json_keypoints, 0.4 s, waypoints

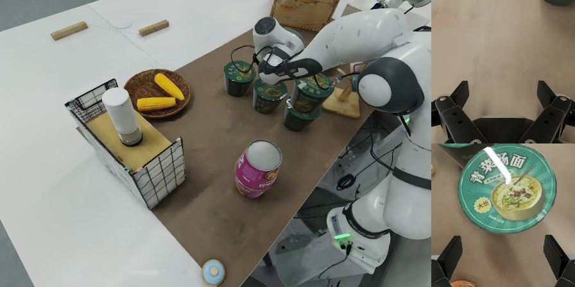R 467 -343 128, 26 51 -82, 83 -55 -8, 88. L 632 91 54, 5 -50 -87, -100 -4 -3, 88. Camera 250 923 755, 34 -44 -83, -72 -69 7
{"right": {"points": [436.6, -404.0, 227.2, 422.5, -313.3, 132.9, 512.3, -372.8, 124.1]}, "left": {"points": [625.9, 150.6, 157.7, 578.2, 88.4, 52.0, 686.1, 93.1, 55.8]}}

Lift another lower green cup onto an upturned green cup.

{"right": {"points": [444.2, -395.2, 179.0, 430.1, -304.2, 85.0, 519.6, -364.0, 75.8]}, "left": {"points": [626.0, 150.7, 158.0, 578.5, 88.7, 52.1, 686.2, 93.3, 56.1]}}
